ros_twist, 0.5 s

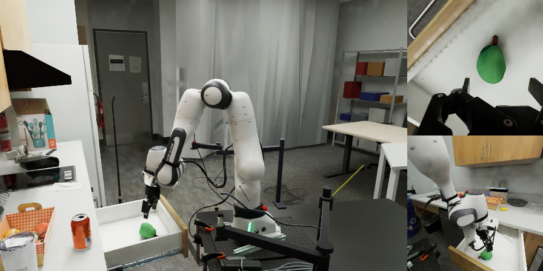R 435 -160 156, 14 -7 -99, 41 91 0, 88. Camera 365 1100 856, -15 -96 -24, -99 15 0

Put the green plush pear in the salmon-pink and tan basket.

twist: {linear: {x: 0.026, y: -0.004, z: -0.119}, angular: {x: 0.00, y: 0.00, z: 0.00}}
gripper: {position: 0.088}
